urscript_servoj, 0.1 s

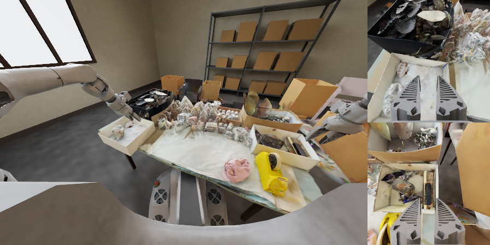R joints 69 -80 -163 -63 103 -70 0, 164 -685 180, 23 -10 -97, -41 -91 0, 48. L joints -4 68 90 -82 -89 61 -1, 402 386 159, 46 -12 -88, -26 -97 0, 57. Base. Camera -234 23 587, 81 0 -58, 0 -100 -1
servoj([1.1969, -1.4001, -2.8466, -1.1007, 1.7973, -1.2274, -0.0072]) # right
rq_move(153) # right
servoj([-0.0775, 1.1828, 1.5631, -1.4344, -1.5499, 1.0597, -0.0164]) # left
rq_move(133) # left
set_base([0.000, 0.000, 0.0000])

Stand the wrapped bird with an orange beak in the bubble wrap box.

rq_move(149) # right
servoj([-0.0577, 1.1511, 1.5316, -1.4995, -1.7066, 1.0723, 0.1698]) # left
rq_move(130) # left
set_base([0.000, 0.000, -0.0002])
